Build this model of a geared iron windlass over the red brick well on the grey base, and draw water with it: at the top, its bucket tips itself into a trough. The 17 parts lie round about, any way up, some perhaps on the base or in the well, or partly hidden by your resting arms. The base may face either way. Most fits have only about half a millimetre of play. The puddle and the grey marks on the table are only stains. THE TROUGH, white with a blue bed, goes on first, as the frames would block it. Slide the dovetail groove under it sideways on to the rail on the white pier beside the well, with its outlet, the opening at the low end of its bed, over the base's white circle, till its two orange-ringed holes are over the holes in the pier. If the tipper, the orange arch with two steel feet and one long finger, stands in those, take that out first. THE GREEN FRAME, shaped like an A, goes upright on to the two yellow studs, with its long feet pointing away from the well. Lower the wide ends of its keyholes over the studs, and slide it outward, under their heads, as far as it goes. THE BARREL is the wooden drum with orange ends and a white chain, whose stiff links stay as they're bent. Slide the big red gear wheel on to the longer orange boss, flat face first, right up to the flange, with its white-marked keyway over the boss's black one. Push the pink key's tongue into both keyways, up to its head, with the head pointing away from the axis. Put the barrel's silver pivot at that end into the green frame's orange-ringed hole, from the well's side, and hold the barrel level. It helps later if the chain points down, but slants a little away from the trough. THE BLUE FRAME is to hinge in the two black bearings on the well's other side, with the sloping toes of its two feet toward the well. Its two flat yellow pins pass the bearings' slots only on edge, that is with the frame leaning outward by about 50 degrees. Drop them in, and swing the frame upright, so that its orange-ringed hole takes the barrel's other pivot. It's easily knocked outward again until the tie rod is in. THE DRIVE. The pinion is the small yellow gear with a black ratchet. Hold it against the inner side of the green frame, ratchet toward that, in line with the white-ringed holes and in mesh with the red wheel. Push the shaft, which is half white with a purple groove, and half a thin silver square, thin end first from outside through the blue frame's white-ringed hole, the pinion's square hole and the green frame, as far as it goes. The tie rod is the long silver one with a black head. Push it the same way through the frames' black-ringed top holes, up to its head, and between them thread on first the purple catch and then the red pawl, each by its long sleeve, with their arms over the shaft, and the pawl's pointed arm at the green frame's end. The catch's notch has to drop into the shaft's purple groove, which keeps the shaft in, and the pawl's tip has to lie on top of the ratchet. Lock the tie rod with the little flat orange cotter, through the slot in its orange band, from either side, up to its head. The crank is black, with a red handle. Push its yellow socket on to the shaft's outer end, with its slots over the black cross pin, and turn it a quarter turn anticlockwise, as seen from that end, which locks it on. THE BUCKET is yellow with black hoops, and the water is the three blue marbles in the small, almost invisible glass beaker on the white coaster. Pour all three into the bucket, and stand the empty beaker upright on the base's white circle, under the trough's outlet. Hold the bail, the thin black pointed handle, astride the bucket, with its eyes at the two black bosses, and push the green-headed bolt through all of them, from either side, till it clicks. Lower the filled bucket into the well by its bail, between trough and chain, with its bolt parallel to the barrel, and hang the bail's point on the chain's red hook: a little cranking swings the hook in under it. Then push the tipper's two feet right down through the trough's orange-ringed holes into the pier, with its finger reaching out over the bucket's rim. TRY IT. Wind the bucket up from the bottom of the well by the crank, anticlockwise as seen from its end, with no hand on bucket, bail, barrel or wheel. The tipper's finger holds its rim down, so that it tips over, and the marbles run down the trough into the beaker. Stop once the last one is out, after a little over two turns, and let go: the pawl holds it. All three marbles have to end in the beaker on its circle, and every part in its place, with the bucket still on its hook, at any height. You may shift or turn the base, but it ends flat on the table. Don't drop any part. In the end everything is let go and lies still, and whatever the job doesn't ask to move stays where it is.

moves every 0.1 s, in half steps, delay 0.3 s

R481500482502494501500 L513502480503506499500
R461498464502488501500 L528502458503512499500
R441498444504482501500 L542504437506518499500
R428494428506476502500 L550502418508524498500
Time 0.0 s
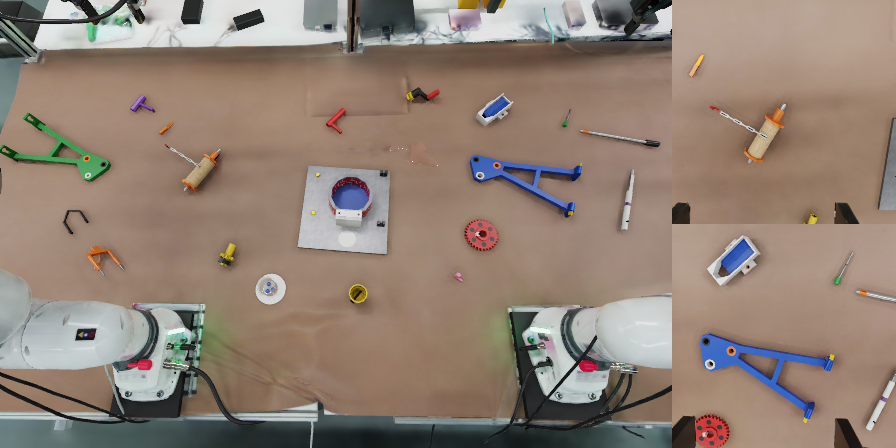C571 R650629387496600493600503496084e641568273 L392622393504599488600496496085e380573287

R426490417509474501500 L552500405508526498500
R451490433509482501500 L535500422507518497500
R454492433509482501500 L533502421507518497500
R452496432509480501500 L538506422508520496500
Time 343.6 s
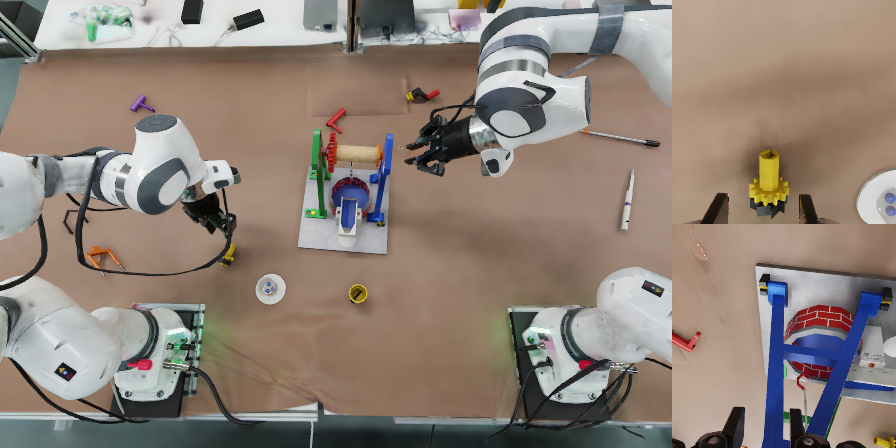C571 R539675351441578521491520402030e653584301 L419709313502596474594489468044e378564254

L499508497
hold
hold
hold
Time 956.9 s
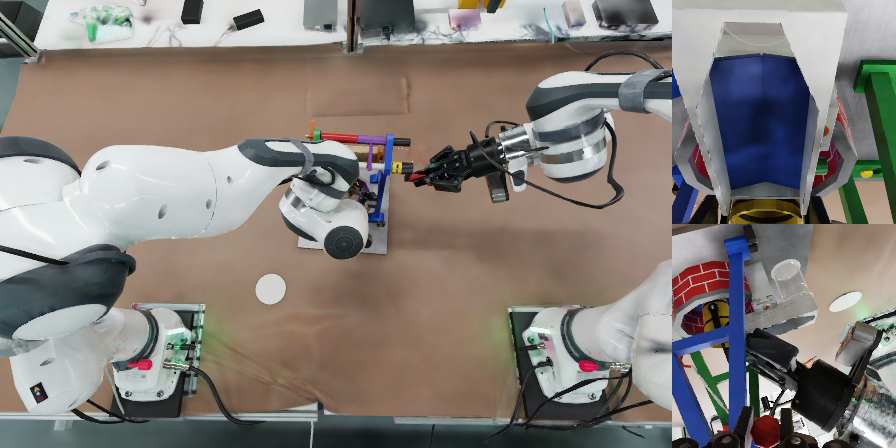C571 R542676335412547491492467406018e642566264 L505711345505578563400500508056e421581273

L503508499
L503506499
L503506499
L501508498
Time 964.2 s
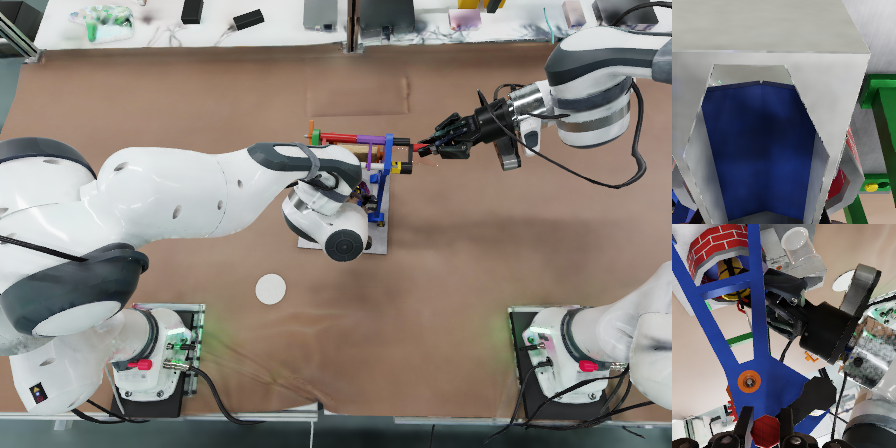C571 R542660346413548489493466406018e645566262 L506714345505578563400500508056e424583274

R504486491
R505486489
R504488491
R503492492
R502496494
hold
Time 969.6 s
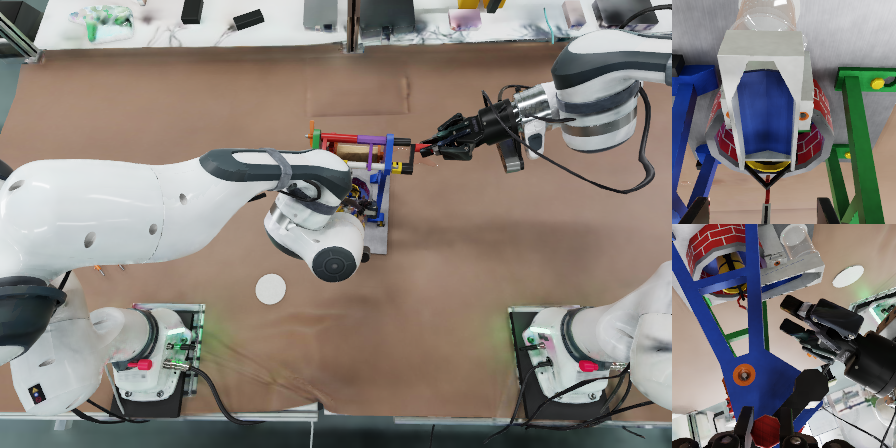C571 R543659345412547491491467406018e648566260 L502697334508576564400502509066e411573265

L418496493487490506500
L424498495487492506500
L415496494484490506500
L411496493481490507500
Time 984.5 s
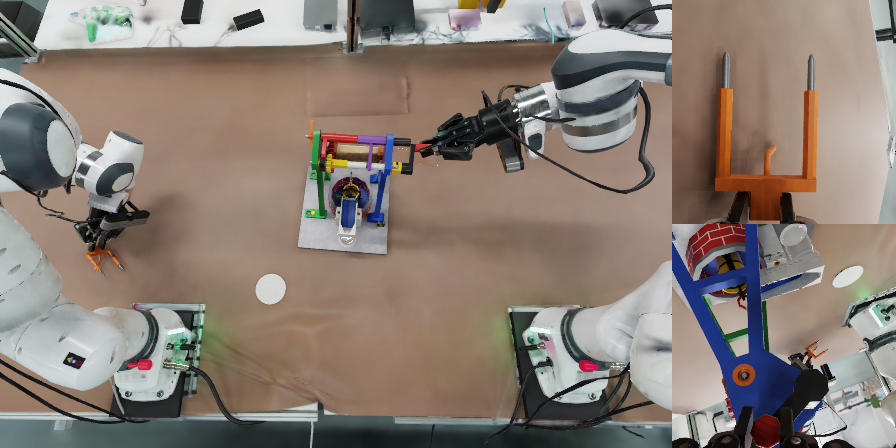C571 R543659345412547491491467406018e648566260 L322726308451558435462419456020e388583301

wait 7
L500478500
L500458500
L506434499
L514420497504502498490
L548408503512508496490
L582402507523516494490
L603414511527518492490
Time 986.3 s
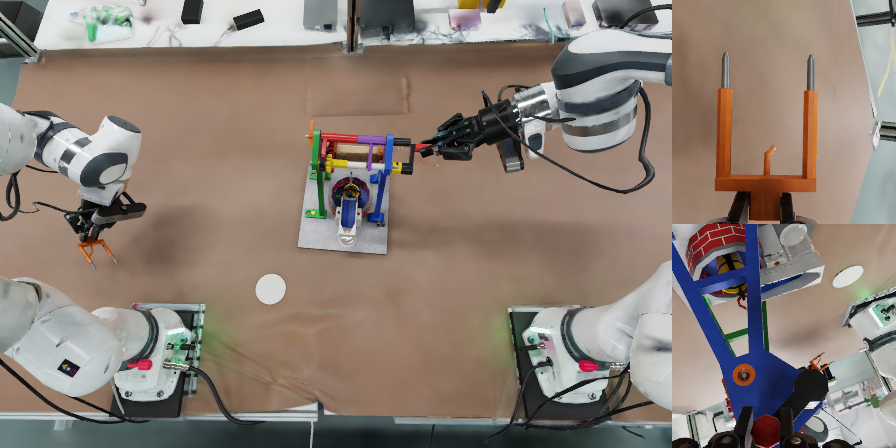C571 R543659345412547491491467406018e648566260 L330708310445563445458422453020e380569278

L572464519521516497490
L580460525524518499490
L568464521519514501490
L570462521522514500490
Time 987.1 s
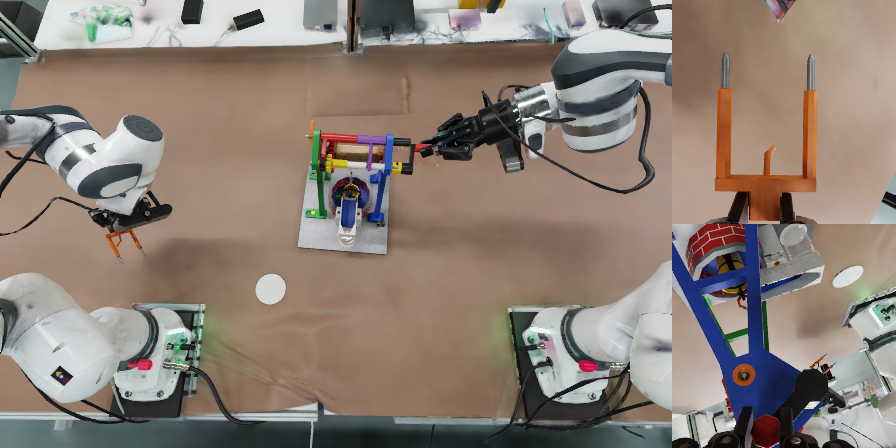C571 R543659345412547491491467406018e648566260 L355699315442576471445437445020e366564252

L574464518523516498490
L583464520526518498490
L568468517522514500490
L572470515523516498490
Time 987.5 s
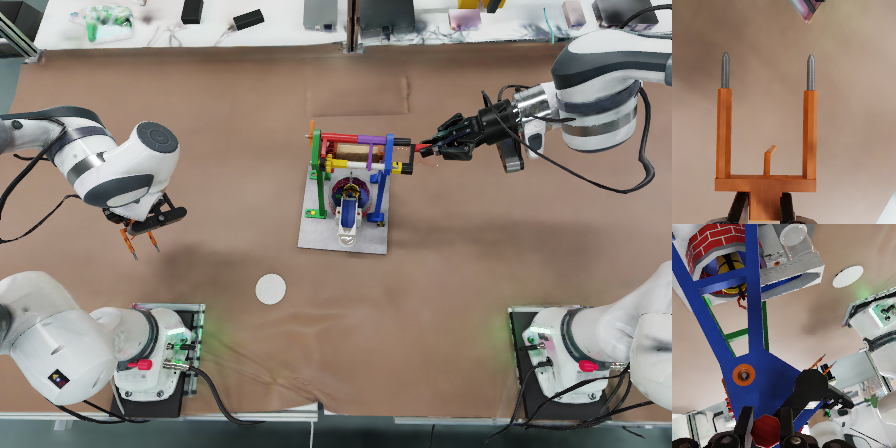C571 R543659345412547491491467406018e648566260 L366695318441579485439444444020e363565246

L577470515523516498490
L588468516526520498490
L575474514521516497490
L579476512522516496490
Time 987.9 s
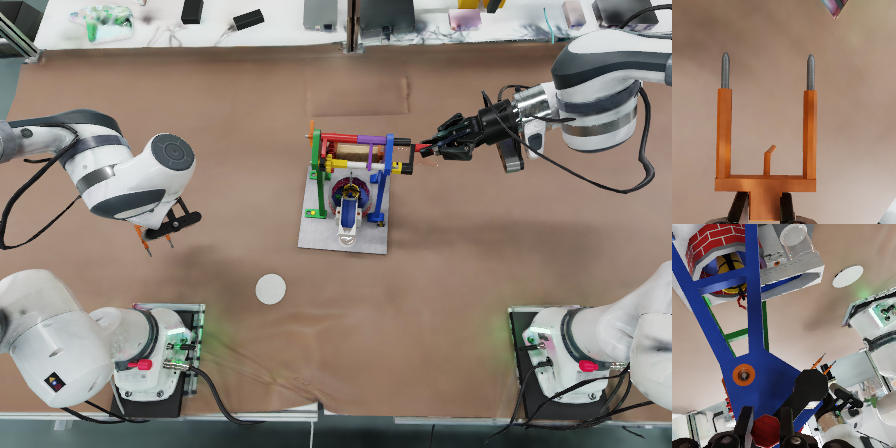C571 R543659345412547491491467406018e648566260 L377691320441581499434451444020e360566242

L582476511522518496490
L593474512527520496490
L575478510521516497490
L580478506522516496490
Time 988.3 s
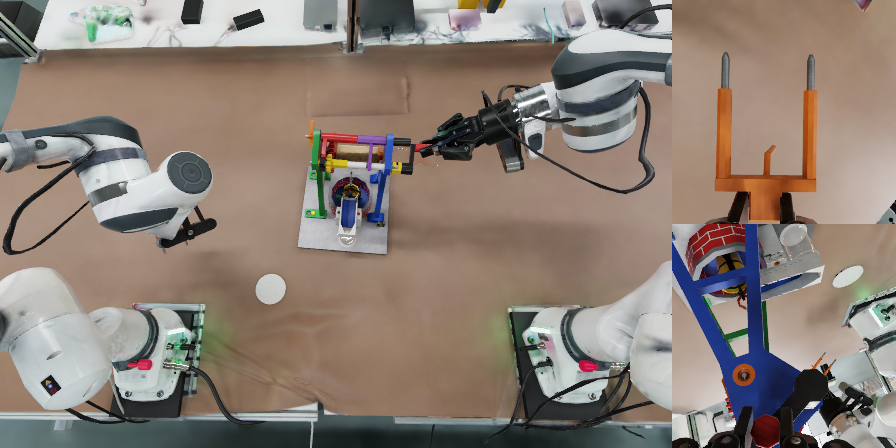C571 R543659345412547491491467406018e648566260 L388688321442581513428458445020e359566240

L583478505522518496490
L596476504525520495490
L579480505521516497490
L584478501521518497490
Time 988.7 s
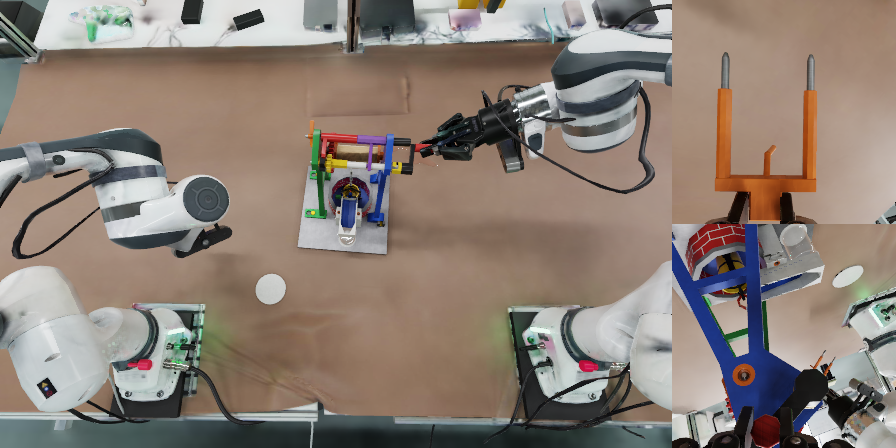C571 R543659345412547491491467406018e648566260 L400685321445579527423465447020e359566239

L590478502521518497490
L603478501524520497490
L587482500518516498490
L592486499520516499490
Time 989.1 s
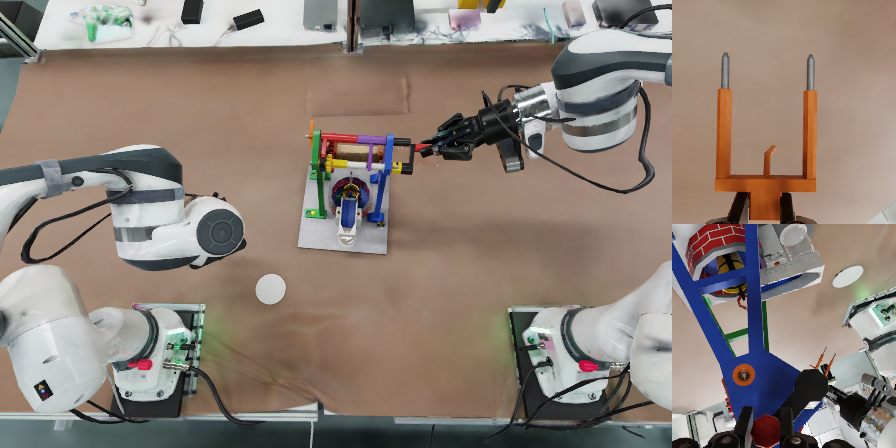C571 R543659345412547491491467406018e648566260 L410683321450576541418472450019e360566239

L598488498520518499490
L612490495523520498490
L595496494516516501490
L599498492516516501490
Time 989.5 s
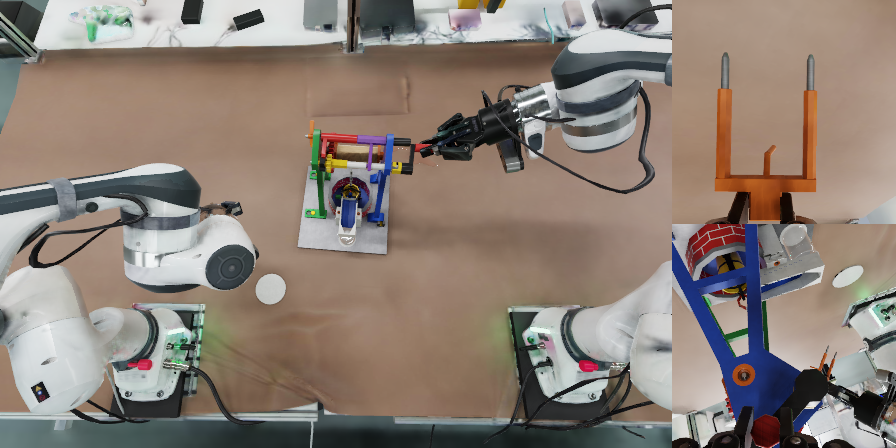C571 R543659345412547491491467406018e648566260 L421679320456571554413480455019e361566238

L605500494519516501490
L614498492522518500490
L598502491516514501490
L599504489515514503490
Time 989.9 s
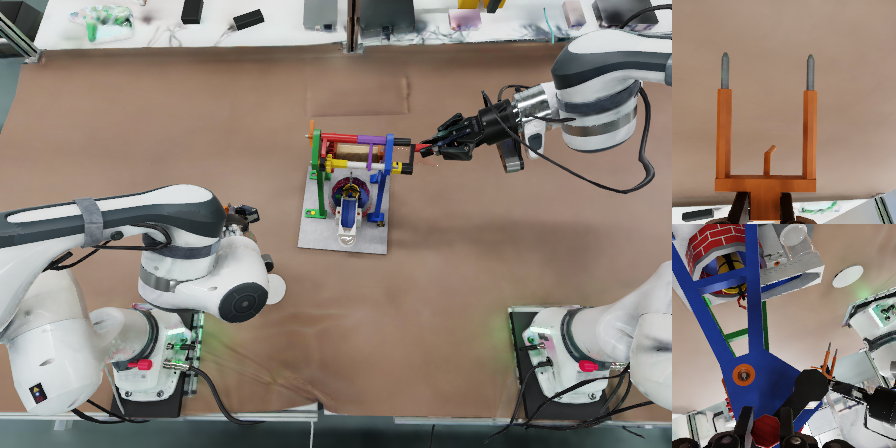C571 R543659345412547491491467406018e648566260 L432677319463565566408487462019e365565239

L602502489518514502490
L612498488521516502490
L594504486518512502490
L597506485518514502490
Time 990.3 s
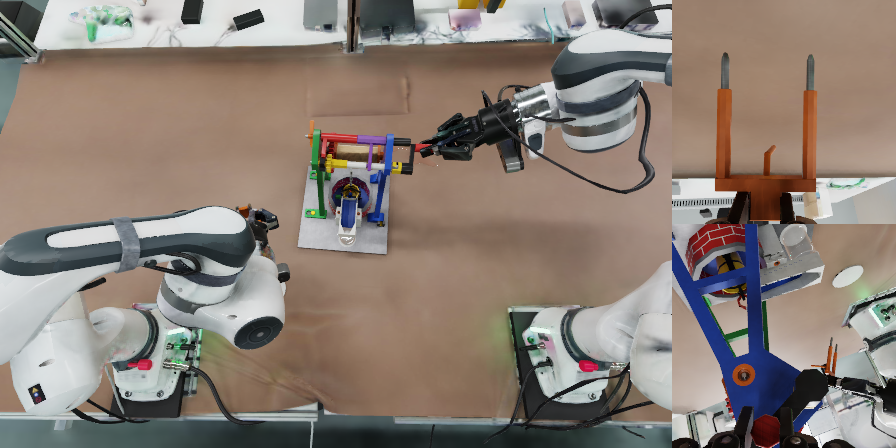C571 R543659345412547491491467406018e648566260 L444675318471558576405492470019e372564241

L603508487518514502490
L612508488521516502490
L593512487515512503490
L597516488515512503490
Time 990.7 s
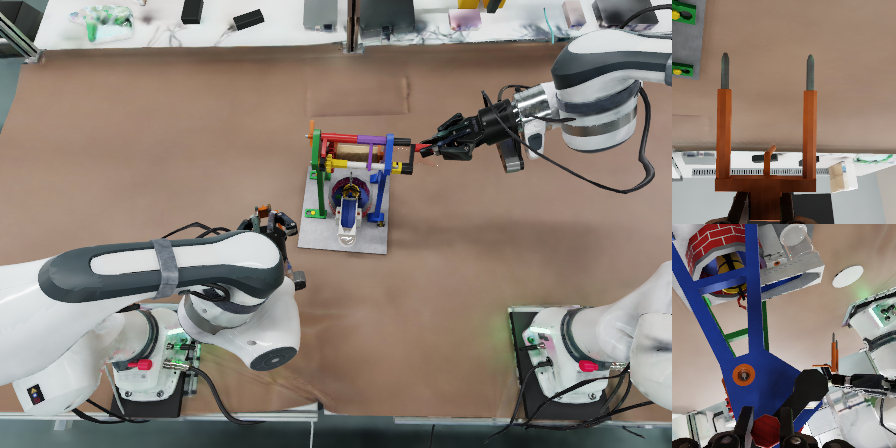C571 R543659345412547491491467406018e648566260 L456672317479549585403497478019e380564243

L603518490518514502490
L612516491522516500490
L592522489516512501490
L593528490513512502490
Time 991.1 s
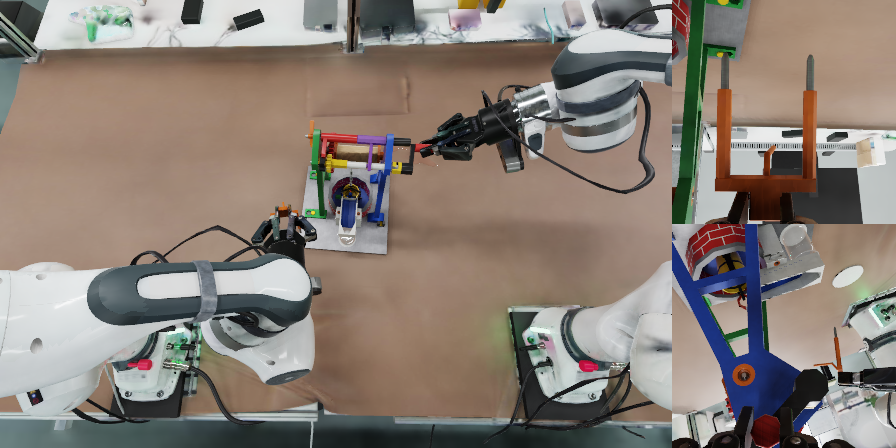C571 R543659345412547491491467406018e648566260 L467671316486540590401499485019e387564245

L600528495516514501490
L602526499519514501490
L606532504519514501490
L608542507519514501490
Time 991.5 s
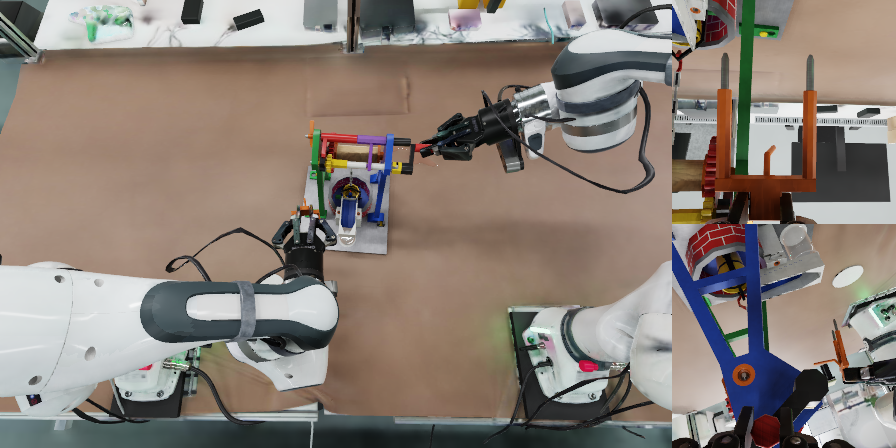C571 R543659345412547491491467406018e648566260 L480669316496528596400502496019e398566249

L597552517516512501490
L584560525513508502490
L558556522506502502490
L540554527
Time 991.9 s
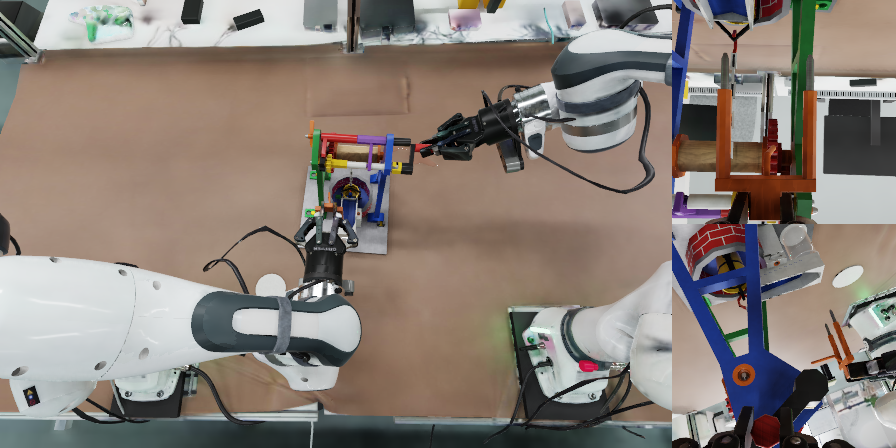C571 R543659345412547491491467406018e648566260 L492668317506517598400504505019e407569252

L529548529
L522538522
L516538523
L513540523
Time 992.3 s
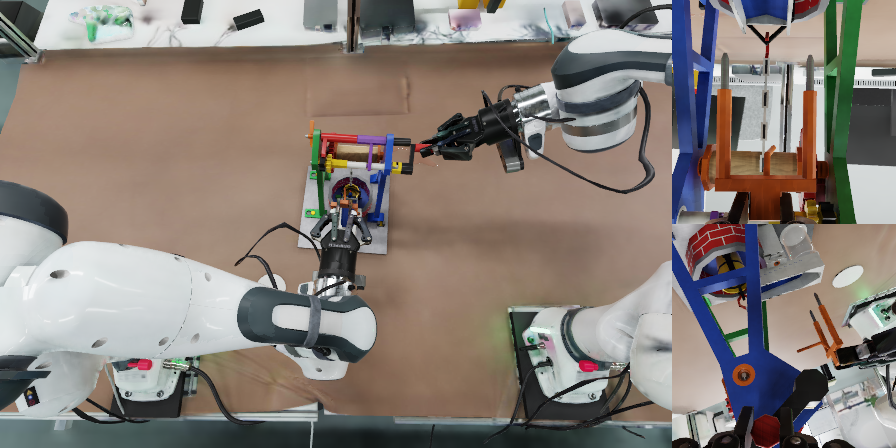C571 R543659345412547491491467406018e648566260 L501673322511511599401504510019e417575257

L514542526
L513542521
L514544519495498504490
L514546519493498503490
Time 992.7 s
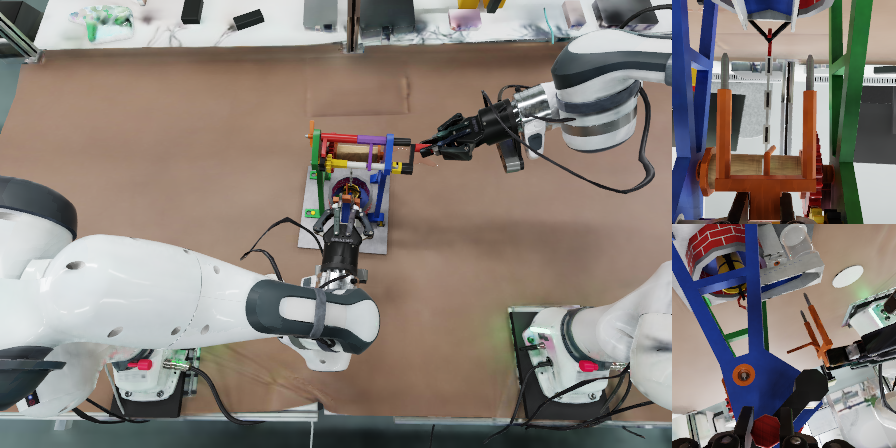C571 R543659345412547491491467406018e648566260 L502673324511509599401504510019e419576258

L514546522493498503490
L515546524493498503490
L513546523493498503490
L515546517492498502490
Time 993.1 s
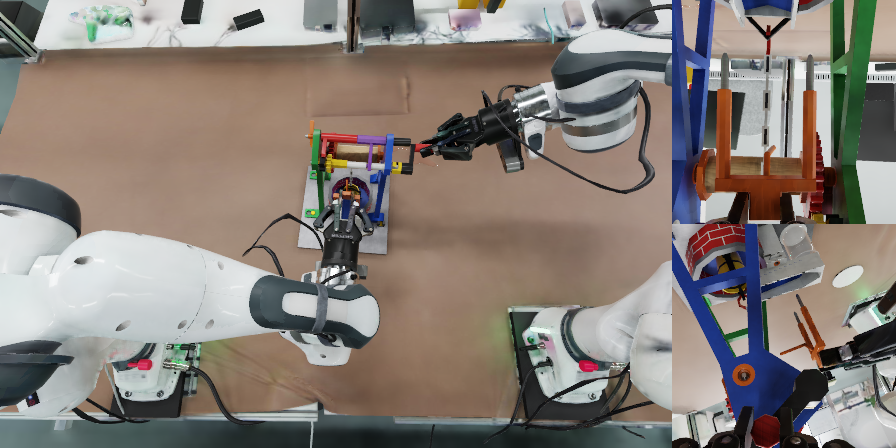C571 R543659345412547491491467406018e648566260 L502674327511508599401503510019e419576259

L514544512491498503490
L514542507491498503490
L513540506493498503490
L513538506493496503490
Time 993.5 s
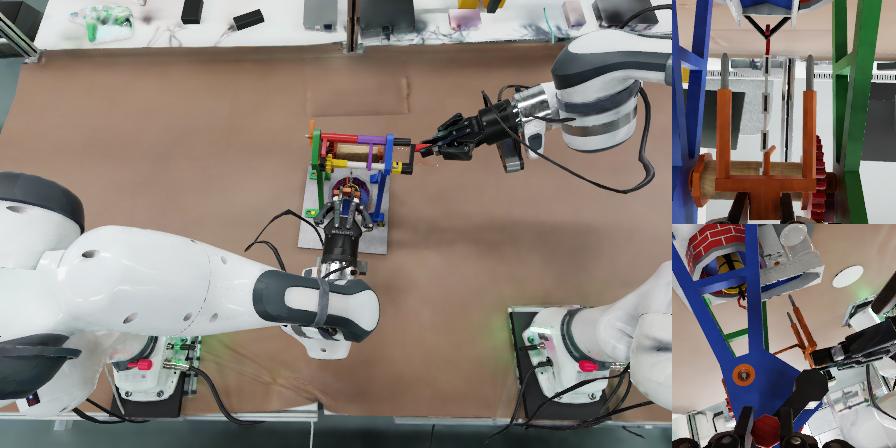C571 R543659345412547491491467406018e648566260 L502675329511508599401504511019e420577260

L511538505493496503490
L510538507493496503490
L510540507492496504490
L510540507492496504490
L510540507492496504490
L510540507492496504490
L508540506492496504490
L508536506493496503490
L505528503495498504490
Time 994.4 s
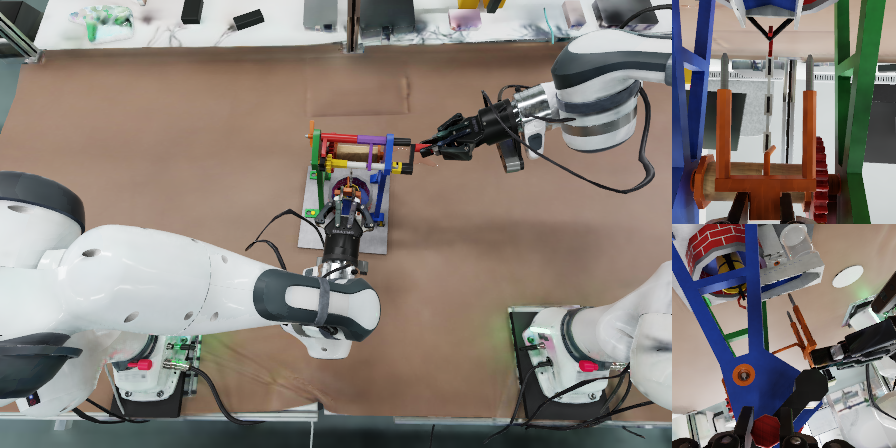C571 R543659345412547491491467406018e648566260 L503675330511508599401504511019e420577260

L504518501
L502512497
L502508497
L502508497
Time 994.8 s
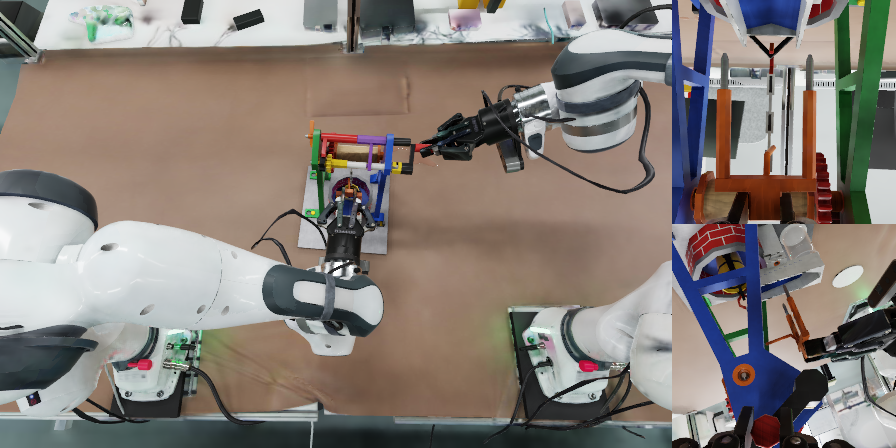C571 R543659345412547491491467406018e648566260 L504679331510510599401503510019e422578261

L502508497
L502508497
L502506497
L501504498
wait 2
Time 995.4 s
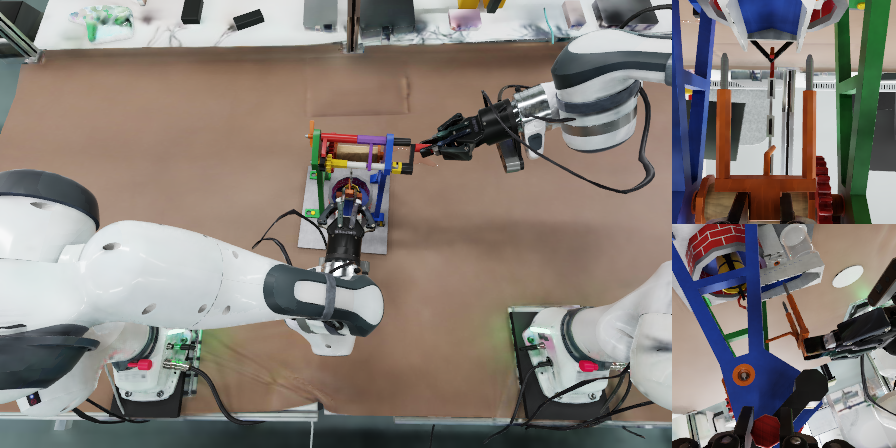C571 R543659345412547491491467406018e648566260 L504679330510511599401503510019e423579261

hold
hold
hold
hold
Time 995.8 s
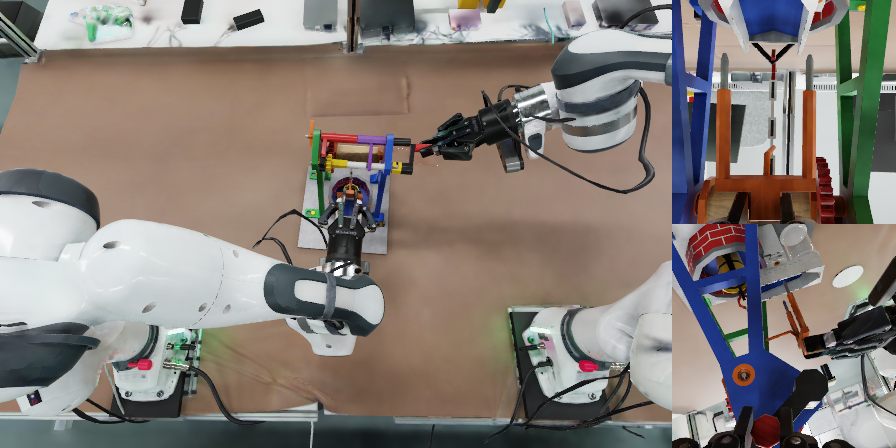C571 R543659345412547491491467406018e648566260 L504679330510511599401502510019e423579262

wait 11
L500504500
L500508500
L500514500
L500518500
L500518500500500500490
L502516501
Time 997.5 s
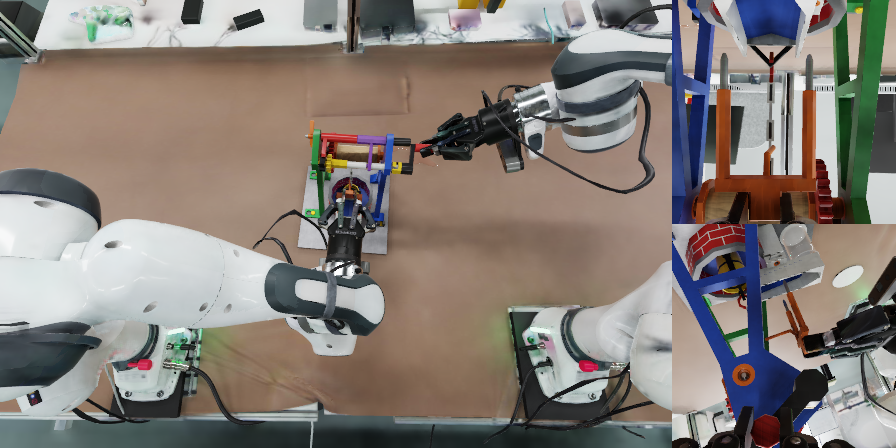C571 R543659345412547491491467406018e648566260 L504680330510512599400502510019e423579262

L502514501
L502512501
L502510501
L502508501
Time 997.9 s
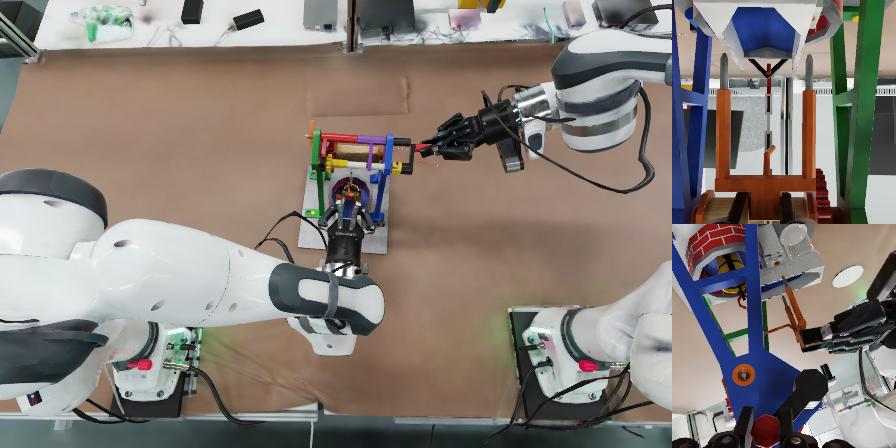C571 R543659345412547491491467406018e648566260 L504682330510513599400501510019e424580262

L502508501
L502508501
L502508501
L502508501
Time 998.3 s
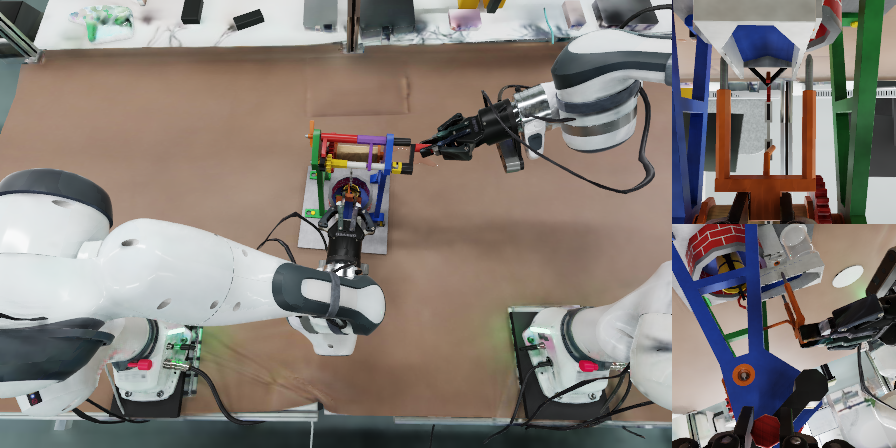C571 R543659345412547491491467406018e648566260 L504684330509513599400500510019e425581263

L501508503
L501508503
L501508503
L501508503
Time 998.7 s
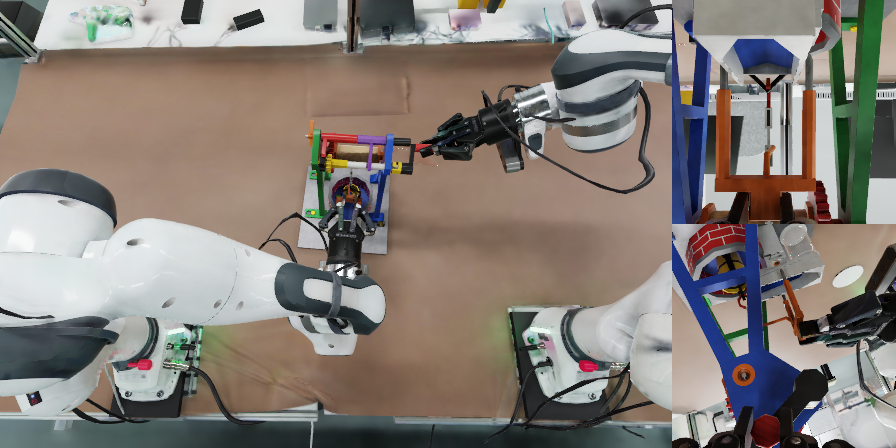C571 R543659345412547491491467406018e648566260 L504686330509514599400500509019e426581263

L501504503505500496490
L502500504505500496490
L502498504505500496490
L501496503505500496490
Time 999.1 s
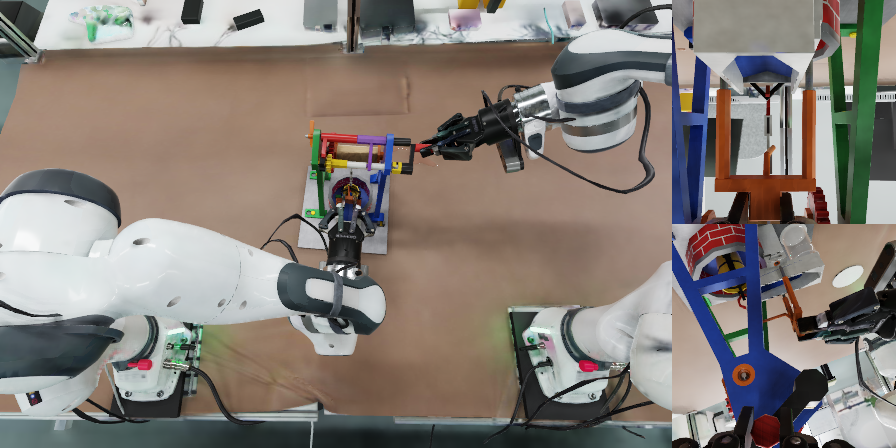C571 R543659345412547491491467406018e648566260 L504687330509514599400500509019e426582263

L501496503505500496490
L501496503505500496490
L501496503505500496490
L501496503505500496490
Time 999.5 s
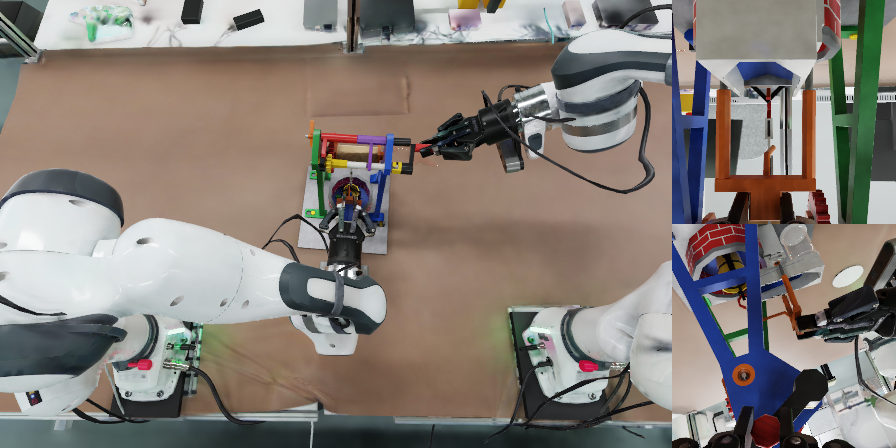C571 R543659345412547491491467406018e648566260 L504688330509514599400500509019e427582264

L499496502505500496490
L499496502505500496490
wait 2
L503498499
L504498498
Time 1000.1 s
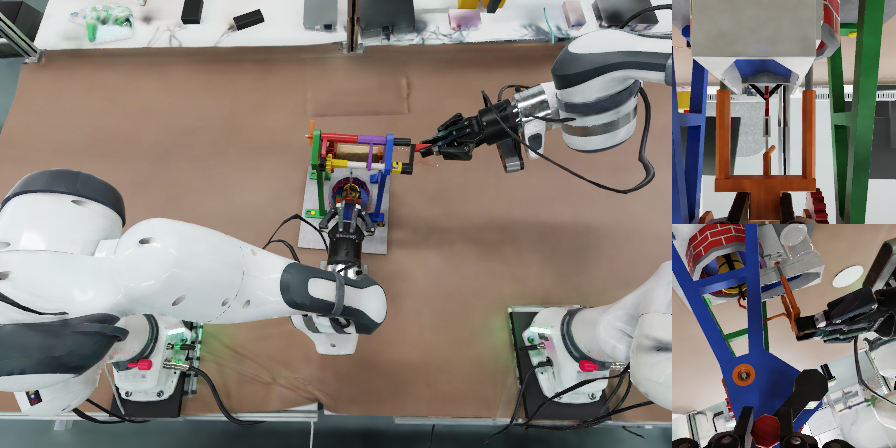C571 R543659345412547491491467406018e648566260 L504687330508513599400500508019e427582264

L504498498
hold
hold
hold
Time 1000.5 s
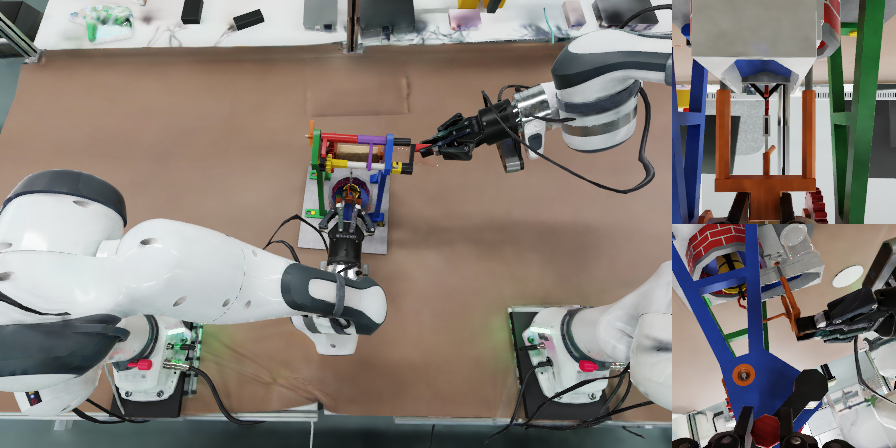C571 R543659345412547491491467406018e648566260 L504687330508513599400500508019e427583264

hold
hold
hold
hold
hold
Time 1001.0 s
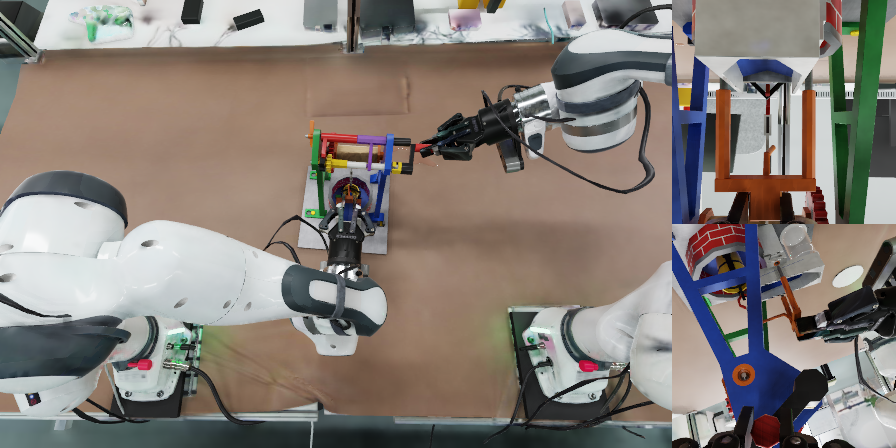C571 R543659345412547491491467406018e648566260 L504687330508512599400501508019e428583263

hold
hold
hold
hold
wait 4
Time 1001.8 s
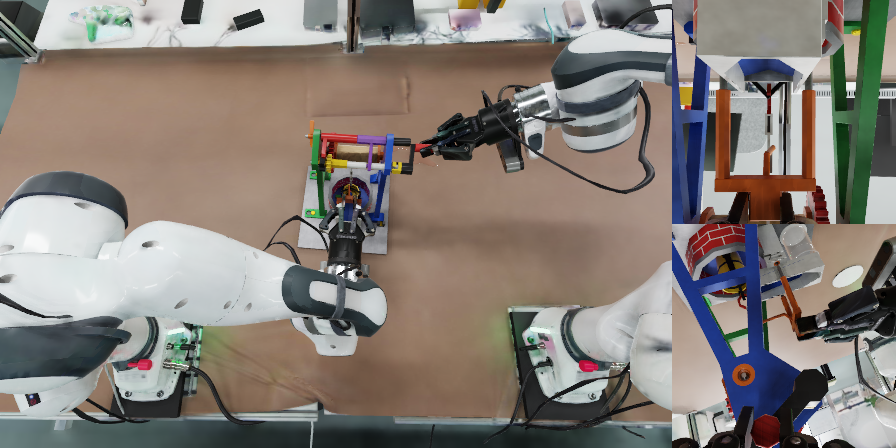C571 R543659345412547491491467406018e648566260 L504687330509512599400501509019e428583263

L499502502
hold
L499504502
L499504502
L500506500
L500506500
L500506500
L500504500
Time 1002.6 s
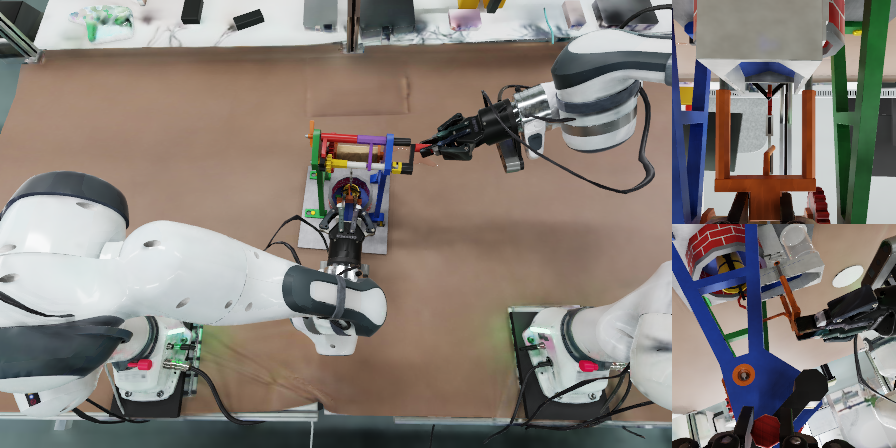C571 R543659345412547491491467406018e648566260 L504687330509512599400501509019e428583263

L500504500
hold
L502504501
L502504501
